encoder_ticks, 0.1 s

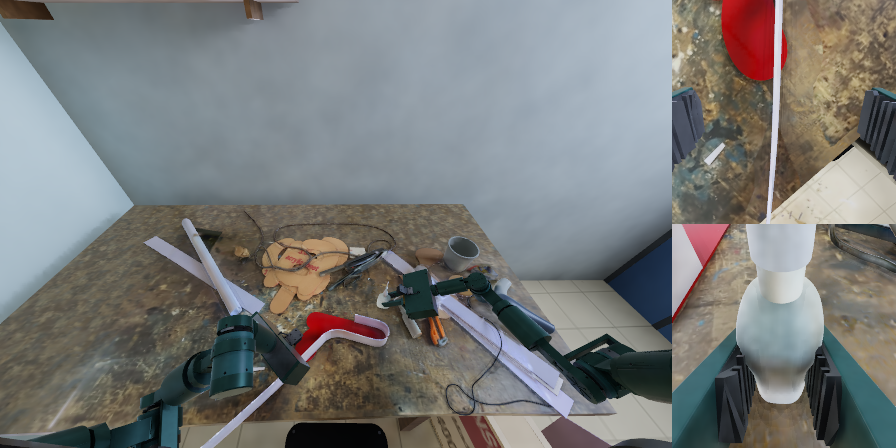R joints -80 66 83 -70 83 66 -87, 484 -176 36, 11 81 -57, 99 -14 0, 23. L joints 63 103 -36 -110 -10 124 -34, 267 115 133, 18 -15 -97, -68 -74 -1, 80. Torso joints 213. Base. Camera 55 1 775, 75 1 -66, 1 -100 0
1143,2797,2987,1252,2992,2801,1060,23,2760,3222,1636,792,1938,3455,1658,80,213,0,0,2048

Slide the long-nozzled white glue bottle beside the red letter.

1143,2797,2987,1249,2989,2801,1063,18,2760,3222,1636,792,1938,3455,1658,80,213,0,0,2048
